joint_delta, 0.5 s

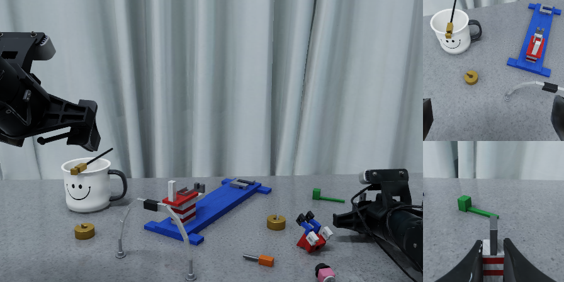R joints 0 108 -40 -6 -55 3, 474 -272 29, 98 9 -18, 9 -100 0, 16. L joints -18 55 -62 3 49 -5, 280 215 219, 76 -19 -62, -24 -97 0, 100. Camera -287 31 369, 96 -3 -27, -3 -100 0

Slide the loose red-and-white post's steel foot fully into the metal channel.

R498475494485535512484
